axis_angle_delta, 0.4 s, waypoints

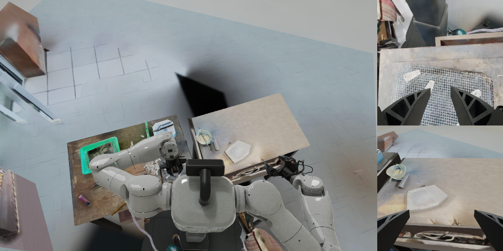R 258 -395 195, 74 35 -57, 41 -91 -3, 89. L 224 126 68, -30 -13 -95, -30 95 -3, 37. Camera -191 49 1347, 50 1 -87, 2 -100 0

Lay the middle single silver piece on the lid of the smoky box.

left position: 0.7 -1.6 -0.1; rotation: 0.08 -0.06 -0.99 24.6; gripper: 3.8
